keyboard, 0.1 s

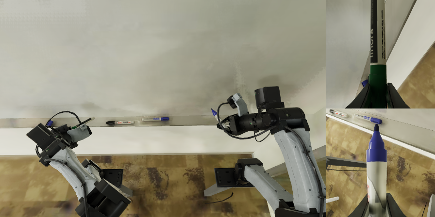R 205 632 285, -62 74 26, 76 49 43, 16. L -424 739 311, -21 70 68, 32 70 -63, 16. Camera 844, -2 87 49, 100 2 0

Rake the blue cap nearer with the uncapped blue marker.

R> x16 L> d8 f1 w1 k1 e1 l1 x16
